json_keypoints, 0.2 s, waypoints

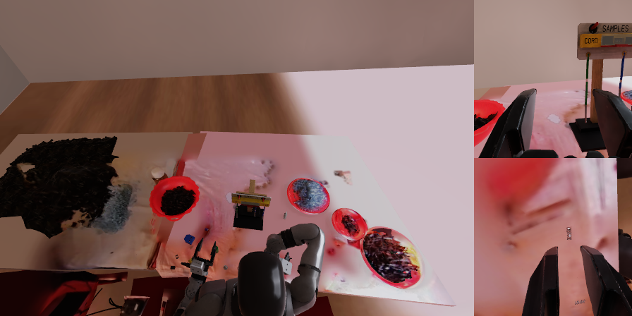R 142 -62 51, -2 0 -100, -97 24 2, 18. L 188 182 200, 93 -23 28, -22 -97 -4, 45. Camera -116 58 1077, 65 3 -76, 6 -100 1
{"right": {"points": [144.1, -61.5, 170.5, 160.4, -66.2, 50.2, 123.5, -57.0, 50.9]}, "left": {"points": [75.6, 209.2, 166.4, 180.3, 150.2, 198.2, 195.0, 213.8, 200.8]}}

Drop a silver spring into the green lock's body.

{"right": {"points": [137.3, -57.6, 166.6, 156.6, -60.7, 46.6, 117.8, -55.1, 46.6]}, "left": {"points": [63.2, 192.7, 163.5, 177.3, 143.1, 167.0, 186.7, 208.7, 162.7]}}
